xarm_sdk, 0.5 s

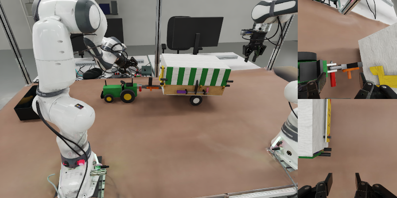R 399 -472 364, 0 0 -100, 3 -100 0, 46. L 593 242 244, 33 -62 -71, -17 -78 60, 67. Camera -546 287 723, 84 -11 -53, -13 -99 1
right.set_servo_cartesian([399.2, -472.4, 363.7, -179.8, 0.2, 1.5])
right.set_gripper_position(462)
left.set_servo_cartesian([593.4, 241.7, 244.1, 140.0, -21.5, 4.6])
left.set_gripper_position(672)

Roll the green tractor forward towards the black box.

right.set_servo_cartesian([399.3, -472.4, 363.6, -179.8, 0.2, 1.6])
right.set_gripper_position(461)
left.set_servo_cartesian([593.6, 277.5, 232.3, 144.8, -7.8, 22.2])
left.set_gripper_position(680)
